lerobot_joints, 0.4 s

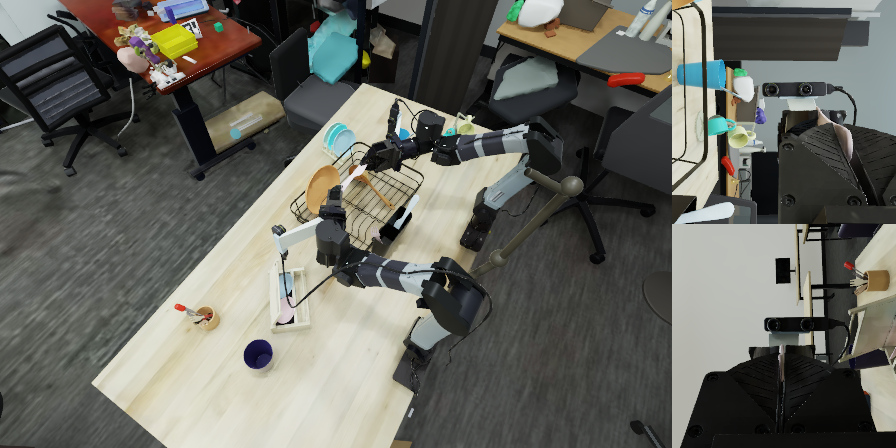R joints 10 74 41 31 -43 89, 371 -60 294, 61 79 -1, 0 -1 -100, 2. L joints -1 83 48 35 62 -91, 381 68 293, 44 -90 0, 0 0 100, 5. Camera 63 583 1060, 29 -46 -84, -85 -53 0
{"right_j1.pos": 9.6, "right_j2.pos": 73.7, "right_j3.pos": 41.2, "right_j4.pos": 31.3, "right_j5.pos": -42.9, "right_j6.pos": 88.8, "right_grip.pos": 2, "left_j1.pos": -1.5, "left_j2.pos": 82.5, "left_j3.pos": 48.5, "left_j4.pos": 35.0, "left_j5.pos": 62.2, "left_j6.pos": -90.7, "left_grip.pos": 6}

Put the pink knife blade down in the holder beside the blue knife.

{"right_j1.pos": 7.0, "right_j2.pos": 70.6, "right_j3.pos": 39.3, "right_j4.pos": 29.9, "right_j5.pos": -45.7, "right_j6.pos": 88.7, "right_grip.pos": 38, "left_j1.pos": -1.5, "left_j2.pos": 82.5, "left_j3.pos": 48.3, "left_j4.pos": 35.4, "left_j5.pos": 62.2, "left_j6.pos": -91.2, "left_grip.pos": 0}
